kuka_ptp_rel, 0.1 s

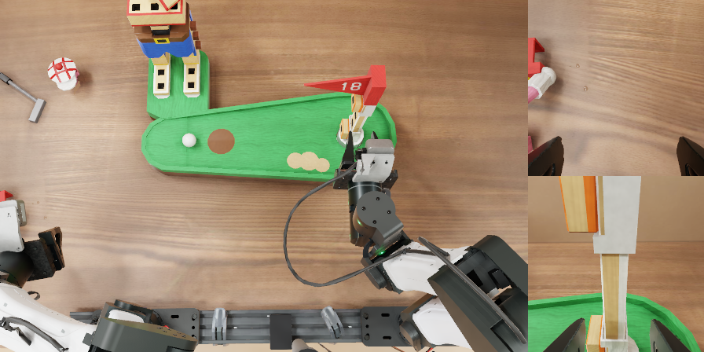R joints 33 88 10 70 35 4, 328 -151 139, 99 -4 -12, -4 -100 1, 39. L joints 71 60 40 -51 33 56, 155 422 131, 61 9 -79, 16 -99 2, 71. Camera 32 22 907, 28 1 -96, -1 -100 -1

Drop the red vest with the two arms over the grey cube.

R: PTP_REL {A1 0.00, A2 0.13, A3 -0.03, A4 0.12, A5 0.00, A6 0.00}
R: GRIP(39.6)
L: PTP_REL {A1 2.34, A2 2.75, A3 0.59, A4 1.22, A5 1.40, A6 2.10}
